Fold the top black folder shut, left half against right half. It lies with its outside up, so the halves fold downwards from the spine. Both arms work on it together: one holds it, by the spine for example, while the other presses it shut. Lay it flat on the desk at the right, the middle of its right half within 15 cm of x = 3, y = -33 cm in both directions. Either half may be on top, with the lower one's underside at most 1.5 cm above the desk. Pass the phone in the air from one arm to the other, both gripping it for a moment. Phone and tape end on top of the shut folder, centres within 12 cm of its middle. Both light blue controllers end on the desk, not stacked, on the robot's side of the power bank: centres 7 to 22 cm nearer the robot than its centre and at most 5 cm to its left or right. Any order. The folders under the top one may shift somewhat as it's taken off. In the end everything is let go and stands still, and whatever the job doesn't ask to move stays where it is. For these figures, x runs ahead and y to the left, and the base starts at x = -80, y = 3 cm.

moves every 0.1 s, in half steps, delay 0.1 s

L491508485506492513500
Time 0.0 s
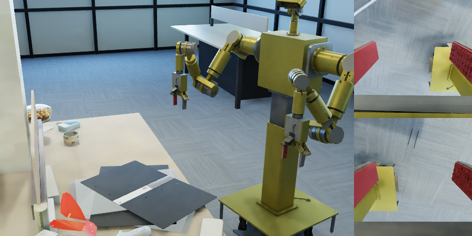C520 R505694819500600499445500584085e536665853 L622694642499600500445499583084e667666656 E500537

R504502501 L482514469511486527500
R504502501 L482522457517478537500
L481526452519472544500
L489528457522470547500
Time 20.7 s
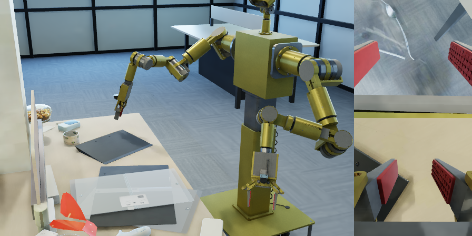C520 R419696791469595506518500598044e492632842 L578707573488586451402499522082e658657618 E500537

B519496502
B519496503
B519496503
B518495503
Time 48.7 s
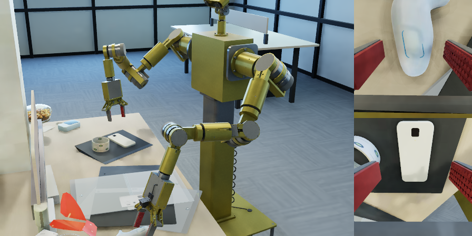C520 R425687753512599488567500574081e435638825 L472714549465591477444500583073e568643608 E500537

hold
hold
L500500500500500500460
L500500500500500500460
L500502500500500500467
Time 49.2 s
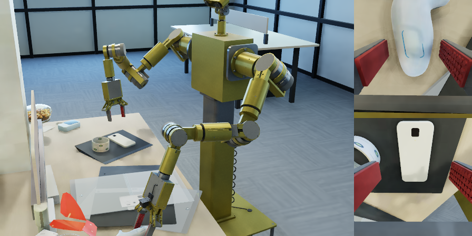C520 R425687753512599489567500574081e435638825 L472714549465591477444500583056e568643608 E500537

L500502500500500500485
L500500500500500500485
L500500500500500500485
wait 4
R501500498 L500484500
R502500496500502500500 L500466500
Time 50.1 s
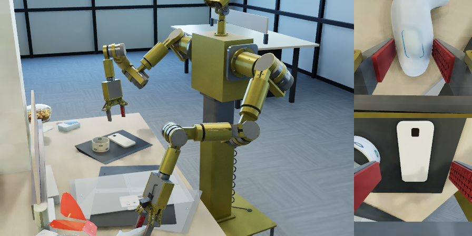C520 R425687753512599488567500574081e435638825 L472714549465591477444500583048e568643608 E500537

R506498489 L496454516500506500490
R509496484498504499500 L493446535500510500490
R510492478498506499500 L488454560498518499490
R512490473498506499500 L486464577498524499490
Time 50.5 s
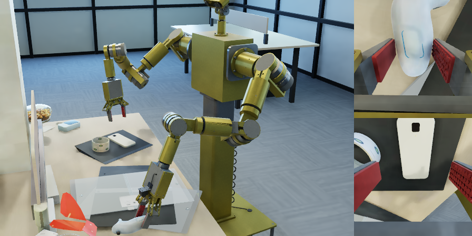C520 R426687751512598488569500572081e435638823 L471705555464591479449500586048e568642607 E500537

R514488469498506499500 L485476601499530497490
R515488467496506498500 L482482618499534497490
R516488466496506498500 L479486627499536497490
R515488467498506499500 L478488629499536497490
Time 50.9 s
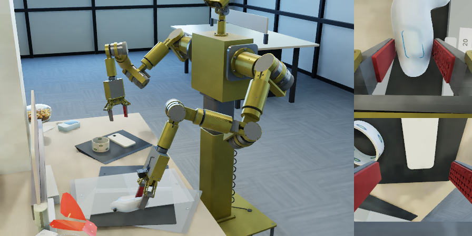C520 R429684745513598485573501569081e436637819 L468699576462591486470502595048e569645608 E500537

R515488467498506499500 L478488629499536497490
R515488467498506499500 L480488630499538497490
R518488467498506499500 L480488630499538497490
R516488466496506498500 L478486629499538497490e462510529
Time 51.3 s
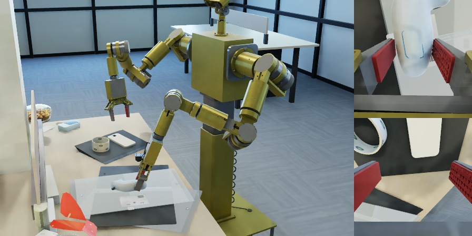C520 R432682738513598483576501565081e438635814 L464697604462592496497503600048e565647612 E500537

R516488466496506498500 L478486629499538497490e456508535
R515488467498506499500 L477486631499536497490
R516488466498506499500 L479486632499536497490
R516488466498506499500e498476487 L479484632499538497490
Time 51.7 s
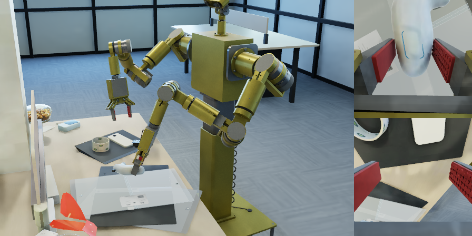C520 R435679731513597481579501561081e440633809 L460694631465594506525503597048e556648618 E500537

R517486468498506499500e494474490 L478484629499538497490
R513486471498508499500 L478484629499538497490
R515488467496506498500 L480486630499536497490
R516488466496506498500 L480486630499536497490
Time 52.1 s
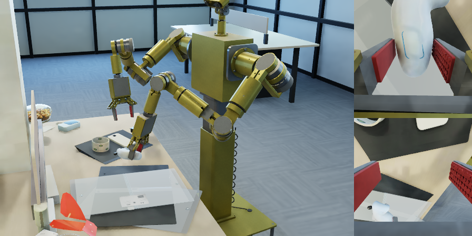C520 R439676724513597479583501556081e440629806 L456691659470594515551503586048e545644627 E500537

R514490469498506499496e498474487 L479484632499538497490
R513490471498506499500e495470493 L480484630499538497490
R507492479 L480484630499536497490
R508492481500502500500 L480484630499536497490
